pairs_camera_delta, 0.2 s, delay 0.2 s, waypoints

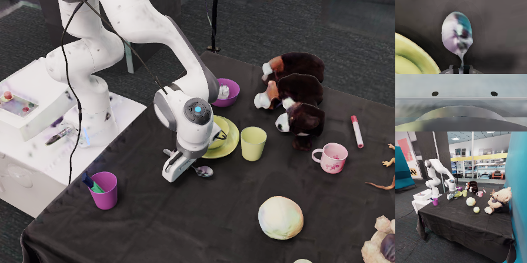R -23 91 1310, -7 51 86, -66 62 -42, 8. Camera 982, 0 -73 -68

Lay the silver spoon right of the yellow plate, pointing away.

position x=+1 y=+1 z=+3 rotation rx=-0.5 ry=+0.3 rz=-1.3 grip=-8
